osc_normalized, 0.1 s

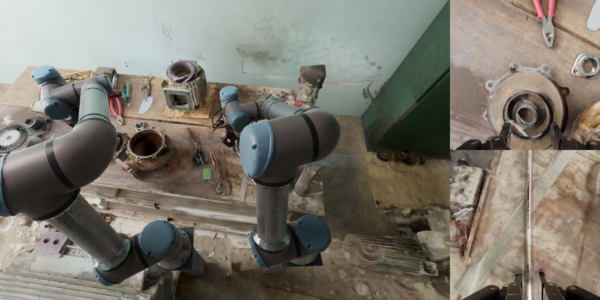R 446 -28 27, -24 -10 -97, -38 93 0, 20. L 480 604 170, -2 -6 -100, 26 -96 6, 51. Camera -160 26 1009, 52 0 -85, -3 -100 -2

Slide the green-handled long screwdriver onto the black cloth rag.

[-0.003, -0.001, -0.006, 0.000, 0.000, 0.000, 0.53, 0.000, 0.000, 0.000, 0.000, 0.000, 0.000, -0.15]
